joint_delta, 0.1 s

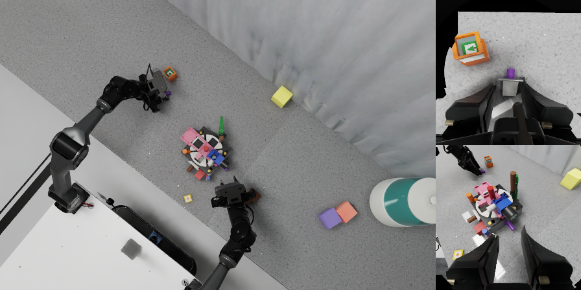R joints 4 90 -67 50 48 -70, 385 -142 121, 48 60 -64, 78 -63 0, 35. L joints 4 119 -96 -21 51 41, 496 256 21, 42 -25 -87, -50 -86 0, 42. Camera 274 -165 1503, 13 9 -99, 61 -79 1

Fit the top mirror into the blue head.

R500500500500500500499 L497508503497491506501
